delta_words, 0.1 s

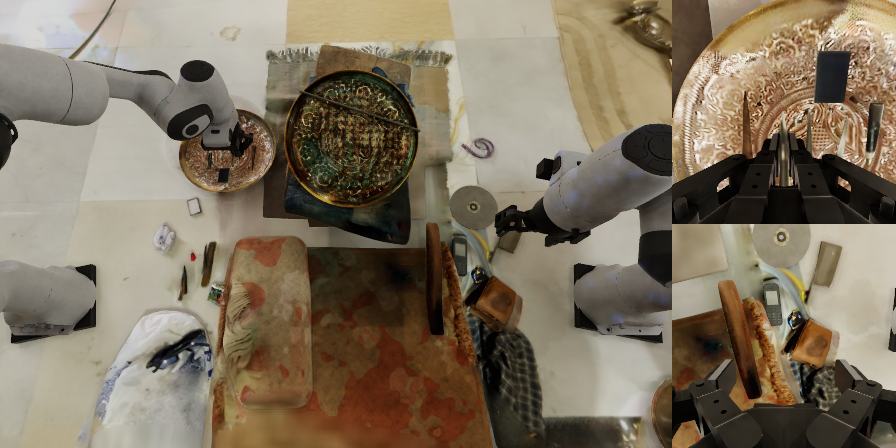R 359 695 228, -1 100 1, 97 1 -23, 85. L -307 958 585, 0 100 0, -100 0 0, 7. Camera 1017, -1 94 34, 100 1 0

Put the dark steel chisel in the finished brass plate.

L right 1 down 14 away 2 tipaway 0 close 7
